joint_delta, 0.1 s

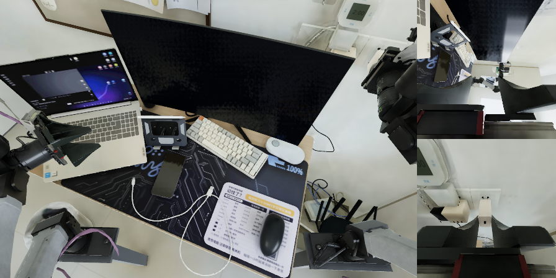R joints 12 60 59 0 33 0, 362 -414 356, 94 -35 -2, -35 -94 1, 29. L joints 26 37 30 -11 71 -70, 209 312 258, 70 -70 -10, 4 -10 99, 67. Camera -86 -6 717, 54 3 -84, 3 -100 -2

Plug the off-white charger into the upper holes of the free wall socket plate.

R501502500502500501471 L500500500500500500501
